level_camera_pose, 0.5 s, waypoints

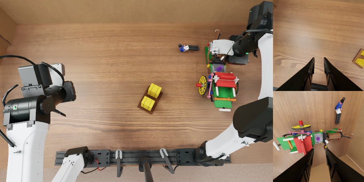R 369 566 339, 3 98 21, 13 -21 97, 32. L -268 557 201, -9 85 52, 99 0 17, 25. Camera 791, 0 95 32, 100 0 0
R592641335503598521513479597032 L433639300491585552599500517025

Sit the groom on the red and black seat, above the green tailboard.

R578654349493595530533474591032
